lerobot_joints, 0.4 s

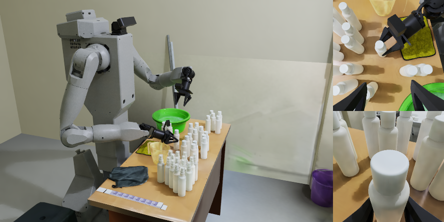R joints 13 -19 39 108 -12 -15 -17, 435 46 66, 84 41 -35, 43 -90 0, 36. L joints 16 46 -20 -120 -10 34 92, 428 146 270, -9 -56 -82, -99 16 -1, 54. Camera 973 -1588 884, -33 88 -34, 94 35 0
{"right_j1.pos": 13.4, "right_j2.pos": -19.3, "right_j3.pos": 38.9, "right_j4.pos": 108.2, "right_j5.pos": -11.7, "right_j6.pos": -15.2, "right_j7.pos": -17.0, "right_grip.pos": 40, "left_j1.pos": 15.6, "left_j2.pos": 45.7, "left_j3.pos": -20.4, "left_j4.pos": -120.1, "left_j5.pos": -9.9, "left_j6.pos": 33.7, "left_j7.pos": 92.4, "left_grip.pos": 60}

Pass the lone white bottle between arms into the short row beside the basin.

{"right_j1.pos": 12.6, "right_j2.pos": -20.9, "right_j3.pos": 38.9, "right_j4.pos": 111.4, "right_j5.pos": -12.4, "right_j6.pos": -18.3, "right_j7.pos": -13.8, "right_grip.pos": 26, "left_j1.pos": 16.4, "left_j2.pos": 46.8, "left_j3.pos": -22.2, "left_j4.pos": -119.7, "left_j5.pos": -7.9, "left_j6.pos": 34.0, "left_j7.pos": 90.3, "left_grip.pos": 62}
